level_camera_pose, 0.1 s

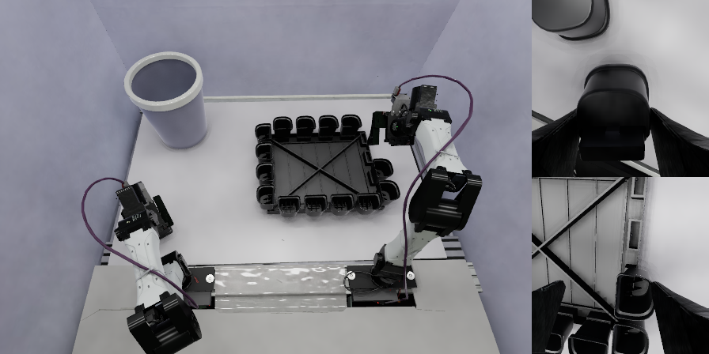R 379 788 580, -20 82 53, 98 18 9, 86. L -353 874 314, -29 86 43, 86 3 51, 63. Camera 960, 0 87 49, 100 1 0
R595697395480582553598518509086 L412719329471586543586503551063

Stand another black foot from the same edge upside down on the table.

L412725329474586543587502549022
